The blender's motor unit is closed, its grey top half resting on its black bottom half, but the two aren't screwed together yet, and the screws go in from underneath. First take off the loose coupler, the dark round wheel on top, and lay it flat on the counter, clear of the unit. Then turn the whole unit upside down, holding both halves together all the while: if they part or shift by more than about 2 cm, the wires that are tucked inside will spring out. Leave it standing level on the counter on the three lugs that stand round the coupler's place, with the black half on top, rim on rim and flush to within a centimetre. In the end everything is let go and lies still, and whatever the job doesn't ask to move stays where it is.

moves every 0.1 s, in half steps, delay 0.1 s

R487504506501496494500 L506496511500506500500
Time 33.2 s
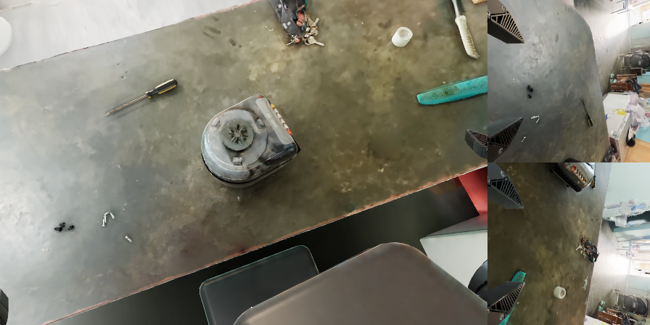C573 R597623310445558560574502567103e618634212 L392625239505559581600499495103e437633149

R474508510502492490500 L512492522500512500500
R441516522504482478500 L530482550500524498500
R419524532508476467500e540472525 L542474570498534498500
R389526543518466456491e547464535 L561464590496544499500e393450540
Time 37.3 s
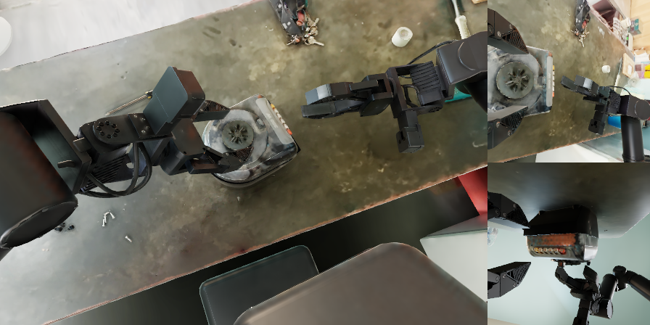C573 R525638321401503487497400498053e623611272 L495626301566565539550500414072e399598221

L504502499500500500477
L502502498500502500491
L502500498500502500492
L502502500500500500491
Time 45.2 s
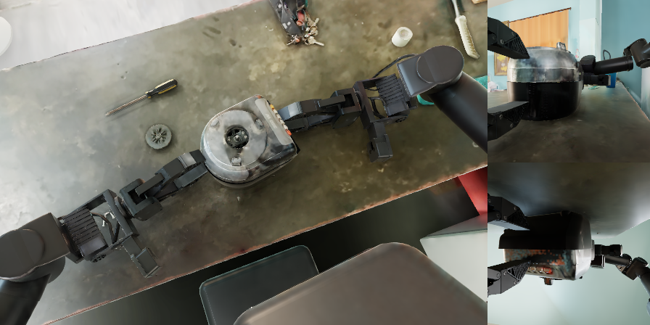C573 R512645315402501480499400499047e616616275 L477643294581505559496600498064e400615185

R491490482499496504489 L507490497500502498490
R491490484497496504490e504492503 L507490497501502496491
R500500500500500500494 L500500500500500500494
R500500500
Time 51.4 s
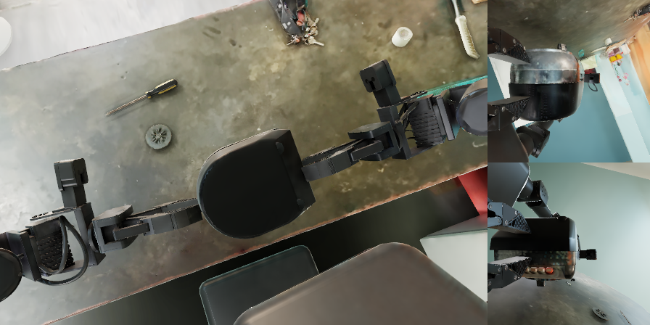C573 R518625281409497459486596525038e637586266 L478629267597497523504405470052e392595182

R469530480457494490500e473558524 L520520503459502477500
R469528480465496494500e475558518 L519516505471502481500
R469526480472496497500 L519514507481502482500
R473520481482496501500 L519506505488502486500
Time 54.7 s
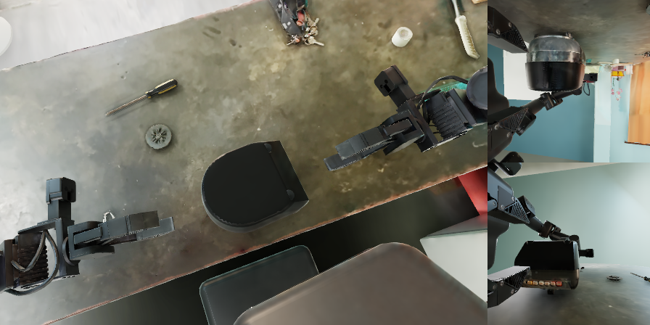C573 R534629288408496461496600498067e636588267 L465633262597493525493400498082e392596182

hold
hold
hold
hold
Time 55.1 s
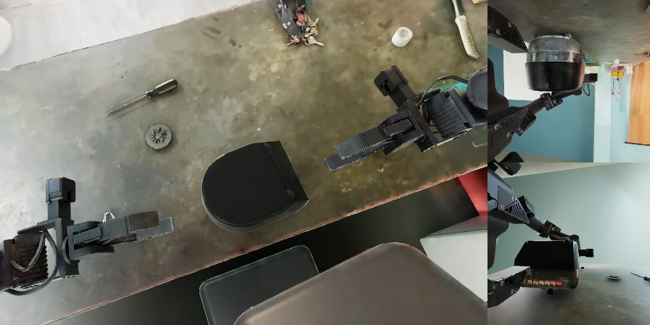C573 R534630288408496461496600498067e636588267 L465633262597493525494400498082e392596182

hold
hold
hold
hold
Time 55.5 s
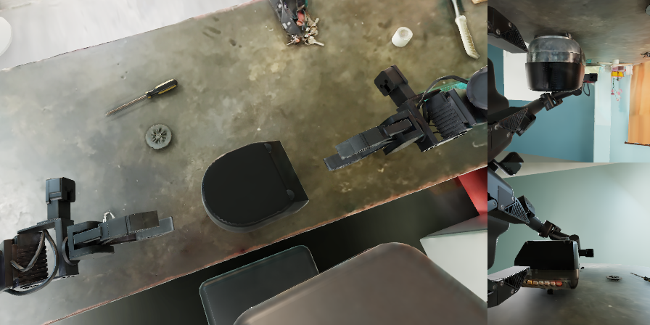C573 R534630288408496461496600498067e636588267 L465633262597493525494400498082e392596182

done
